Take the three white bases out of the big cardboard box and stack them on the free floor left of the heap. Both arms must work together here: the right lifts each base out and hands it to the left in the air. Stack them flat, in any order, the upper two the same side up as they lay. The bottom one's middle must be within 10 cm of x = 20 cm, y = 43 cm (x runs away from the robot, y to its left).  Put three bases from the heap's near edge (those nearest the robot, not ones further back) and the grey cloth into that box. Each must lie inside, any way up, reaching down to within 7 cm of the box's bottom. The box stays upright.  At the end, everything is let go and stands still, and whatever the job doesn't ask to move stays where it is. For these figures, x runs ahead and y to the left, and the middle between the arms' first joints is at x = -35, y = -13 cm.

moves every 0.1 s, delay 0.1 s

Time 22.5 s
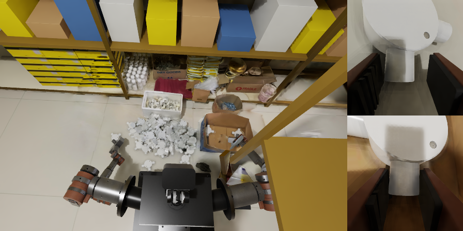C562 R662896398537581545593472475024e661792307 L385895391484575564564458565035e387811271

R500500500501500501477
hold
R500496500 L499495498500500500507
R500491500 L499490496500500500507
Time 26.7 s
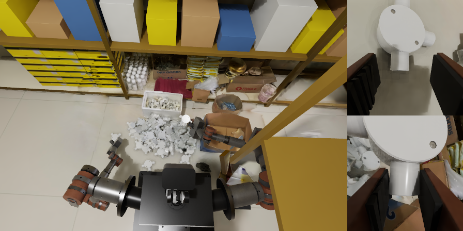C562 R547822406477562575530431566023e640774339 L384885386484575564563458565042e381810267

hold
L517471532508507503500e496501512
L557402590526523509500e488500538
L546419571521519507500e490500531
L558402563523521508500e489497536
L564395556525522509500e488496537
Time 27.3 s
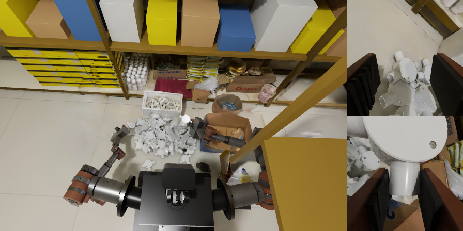C562 R547822406477562575530431566023e640774339 L406850415500549587582451528042e378810276

L536439529515511505500e494497522
L506490504502502501500
hold
Le503501499
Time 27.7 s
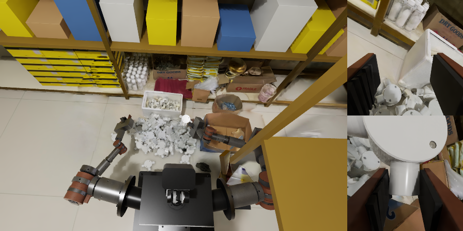C562 R547822406477562575530431566023e640774339 L416834422508538592586451513042e376809284

Le505502498
hold
hold
hold
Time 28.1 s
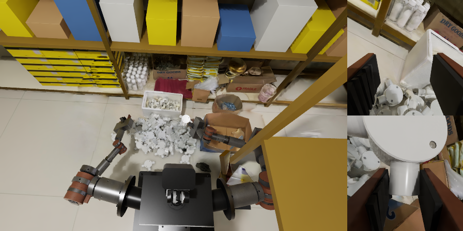C562 R547822406477562575530431566023e640774339 L415834422507538592587452513042e378809285

hold
L515502501500502500500e508502502
L556503503501510500500e518505512
L608501501502519500500e528506524
L646494493504526501500e538505534
L668482481507532502500e545502539
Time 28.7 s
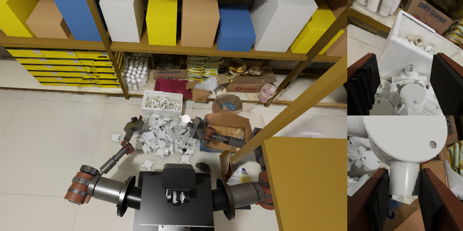C562 R547822406477562575530431566023e640774339 L456834420530535589587452489042e388810292

L668471468509533503500e547498539
L649466459511530503500e544495536
L615469459510524503500e536493528
L569480471507515502500e522495517
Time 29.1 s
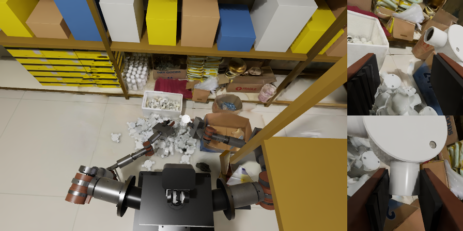C562 R547822406477562575530431566023e640774339 L519821402565525572575461446042e404810304

L527491488503506500500e509498507
L505498498
hold
hold
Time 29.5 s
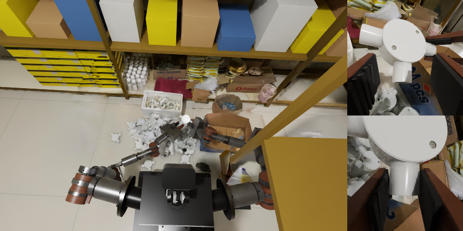C562 R547822406477562575530431566023e640774340 L525819399569523569572462441042e408809307

hold
R499496498
R497492497499501499490
R495489498499501498490
R494488498499501499490
R493489497
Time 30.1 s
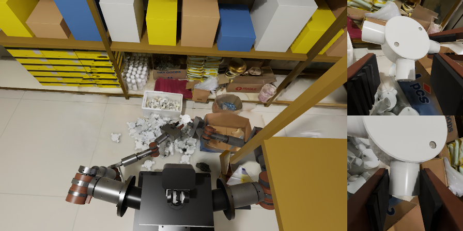C562 R547819405480564575530432566023e638773341 L525819399569523569572462441042e408809307

R493491497
R493492496
R493491496
R493492497
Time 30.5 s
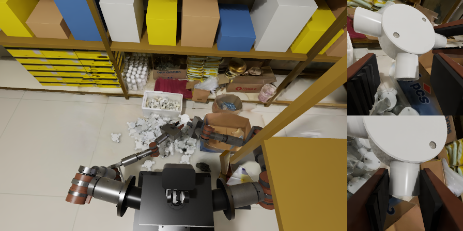C562 R544816404480564575530432566023e636772342 L525819399569523569572462441042e408809307

R494494498
R496496498
R497496498
R498498499
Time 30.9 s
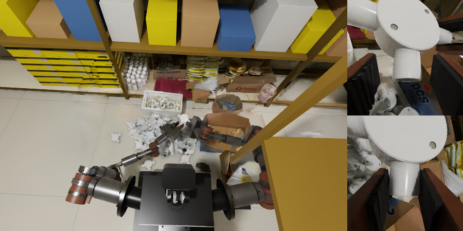C562 R542814403480564575530432566023e634772343 L525819399569523569572462441042e408809307

hold
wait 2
R498498500
R496497499
R496497499501500499490
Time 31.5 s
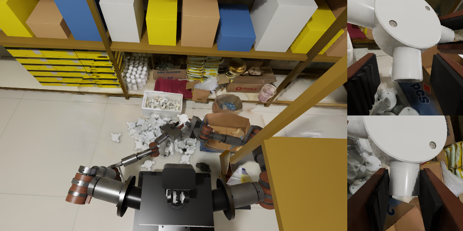C562 R541813403480564575530432566023e633772343 L525819399569523569572462441042e408809307

R497498500
R498499500
hold
hold
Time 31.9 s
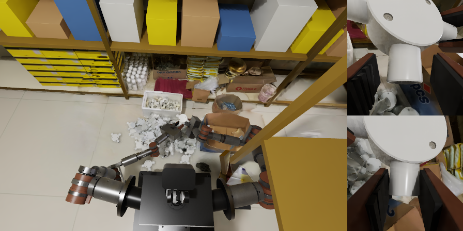C562 R540812402480563575530431566023e632772343 L525819399569523569572462441042e408809307

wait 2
L500500500500500500460
L500500500500500500460
L499500500500500500478
L499500501500500500478
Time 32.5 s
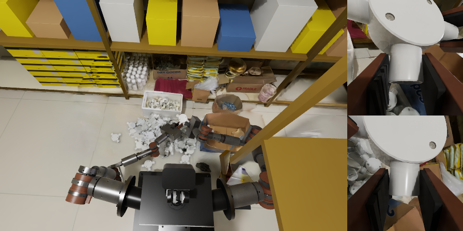C562 R540812402480563575530431566023e631772343 L525819399569524569572462442023e408809307

L500500500500500500478
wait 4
R500500500500499500519
R500500500500499500519
R500500500500500500512
hold
hold
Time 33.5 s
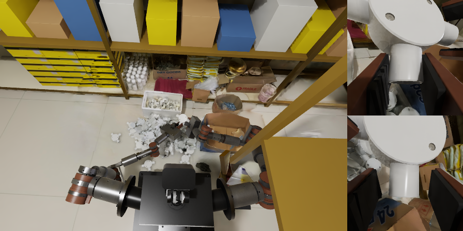C562 R539812402480563575530431566042e631771344 L525819399569524569572462442023e408809307

hold
R500496497
R499492493
R497491491
R497491491
R498490491
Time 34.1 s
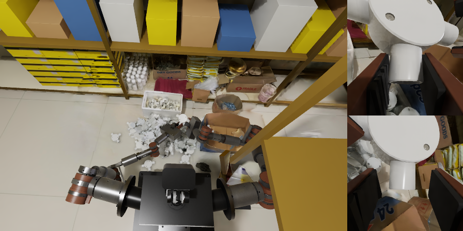C562 R540810400481563575529431566042e631771344 L525819399569524569572462442023e408809307

R498490491
R497490491
R497491491
R498495495
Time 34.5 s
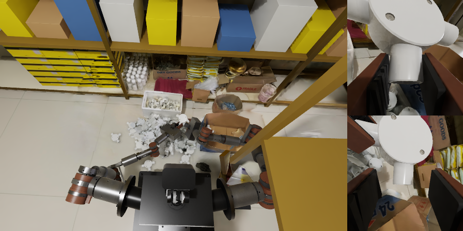C562 R539806396481563575529431566042e630770345 L525819399569524569572462442023e408809307

R499498499
hold
hold
L482505509499495500490e494502495
L432515529496484499490e478505483
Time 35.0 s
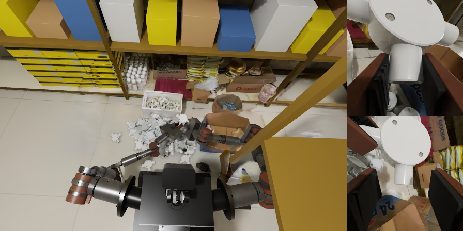C562 R538805395480563575529431566042e629770345 L522820401567524571573462444023e405809305

L371524545494472498490e459507469
L328524545495464499490e448505459
L394513522498478500490e468502474
L397504512501480501490e470499475
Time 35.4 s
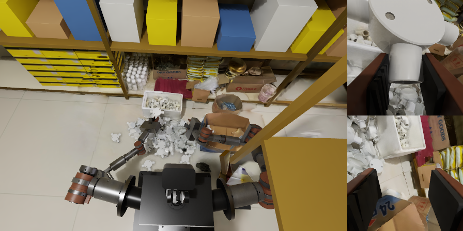C562 R538805395480563575529431566042e629770345 L468829418534529589589459480023e390811294

L370496510502475501490e464497469
L394495504502480502490e470496475
L460496500501493501490e488498490
L494499500
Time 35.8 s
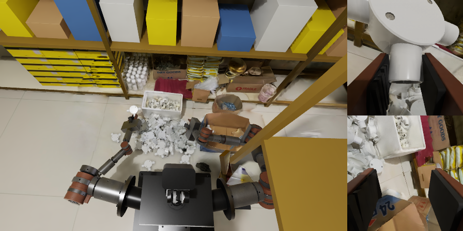C562 R538805395480563575529431566042e629770345 L430827422510526596592460501023e380810287

hold
hold
hold
L471537490493492496490e504502486
L408618455476472490490e509504458
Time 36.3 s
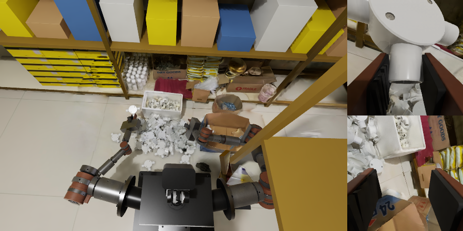C562 R538805395480563575529431566042e629770345 L427831421508529595590457506023e380810283

L426595460481478493490e507503467
L417603429479474493490e508500461
L437574445485479494490e506500472
L450560444488483497490e504499475
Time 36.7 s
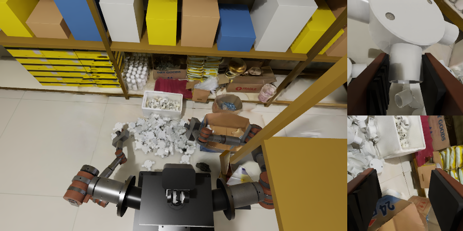C562 R538805395480563575529431566042e629770345 L390876397478558578574458552023e383811270

L474531470494490497490e503499488
L490513487497497499490
L501498501
hold
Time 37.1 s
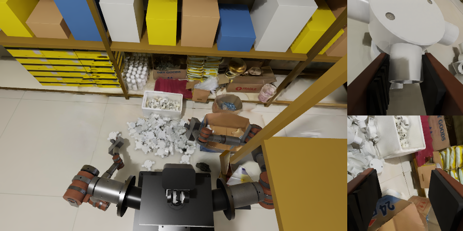C562 R538805395480563575529431566042e629770345 L383883390473563573568459560023e383810265

hold
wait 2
R507507506499501498500e504501499
R526526521496503494500e514503496
R552548537492505489500e525505493
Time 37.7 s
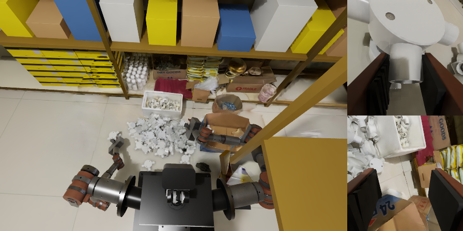C562 R541808399483565574528431567042e632770344 L383883390473563573568459560023e383810265

R580565547489507485500e535505490
R600571548487509484500e539505487
R611569541487510486500e538503486
R609560530488510489500e536501486
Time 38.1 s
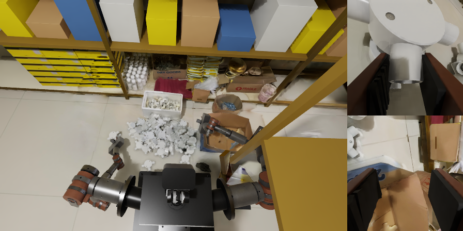C562 R580836417506579561522439576042e645772339 L383883390473563573568459560023e383810265

R593545519491508491500e528500488
R559526510495505495500e517499492
R524510503498502499500e507500497
R504502500
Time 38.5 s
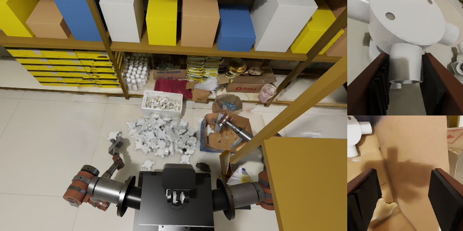C562 R608849422518583553524445580042e654772336 L383883390473563573568459560023e383810265

hold
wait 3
R500509499498499500500e496503500
R498531496494497500500e490509498
R497555490489496502500e483517495
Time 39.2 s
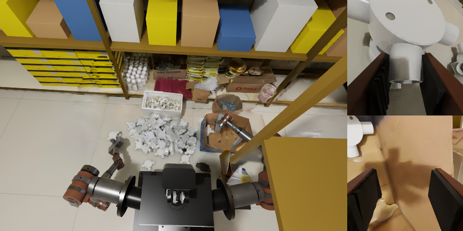C562 R607855422515585550522448582042e652774335 L383883390473563573568459560023e383810265

R497570482487495503500e479522491
R499573477488496503500e478523489
R501563476490497503500e481519490
R501540482494498502500e488512493
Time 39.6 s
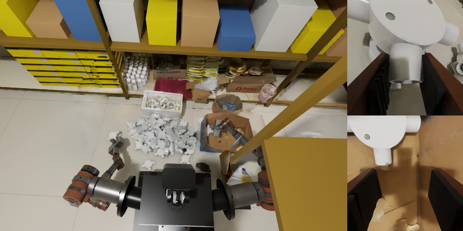C562 R606883414508593536517464592042e645781332 L383883390473563573568459560023e383810265

R501515492e495505497
R500503498
hold
hold
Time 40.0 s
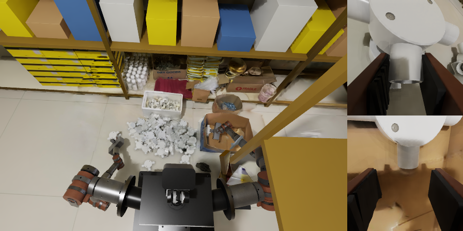C562 R607888411508594533517466592042e642784331 L383883390473563573568459560023e383810265

hold
R499504504e494501501
R498514509e481502504
R497520511e473503505
R496516507e477502504
R497507502e489501502
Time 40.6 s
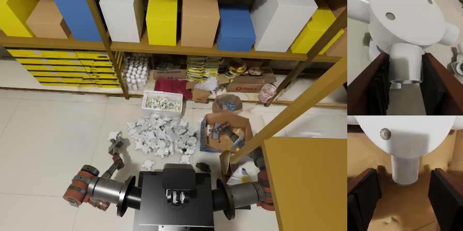C562 R606894415507594533517466592042e636784332 L383883390473563573568459560023e383810265

hold
hold
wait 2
R501502501500500500493 L500506500
R501503502500501500493 L500511500
